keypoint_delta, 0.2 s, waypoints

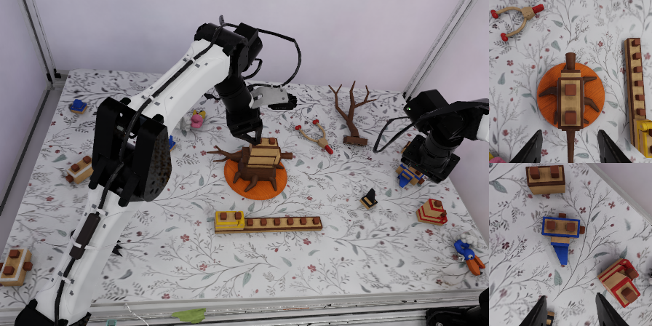R 527 587 511, 32 91 26, 73 -6 -68, 49. L 106 543 539, 48 87 4, 9 0 -100, 53. Camera 699, 12 77 63, 99 -15 0

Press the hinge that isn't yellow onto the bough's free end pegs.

R543480491486507489451522451 L501503500498501505499501496
